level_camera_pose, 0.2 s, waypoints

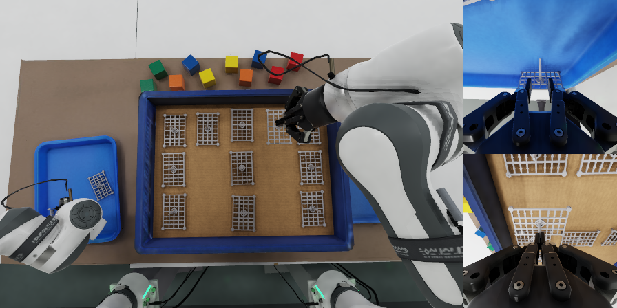R 125 544 143, -41 91 -1, 1 0 -100, 4. L -582 804 -132, -68 72 -15, 22 0 -98, 30. Camera 868, 0 99 12, 100 0 0
R531636286459591499501500400004 L354701217432572485522500402030

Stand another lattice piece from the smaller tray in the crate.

R531641287459591499502500400000 L350705216432572485522500402030
